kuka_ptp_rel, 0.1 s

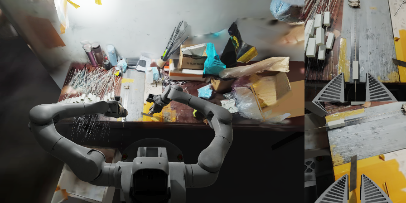R joints -1 -37 -78 -101 45 -65 32, 515 18 63, 10 39 -91, 97 -26 0, 27. L joints -53 61 146 -131 -142 10 52, 477 214 97, 37 0 -93, 0 -100 0, 45. Camera -122 -7 1275, 51 1 -86, 1 -100 0

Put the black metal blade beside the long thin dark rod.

R: PTP_REL {A1 -0.20, A2 0.14, A3 -0.03, A4 0.15, A5 -0.08, A6 0.12, A7 -0.10}
R: GRIP(27.0)
L: GRIP(46.8)
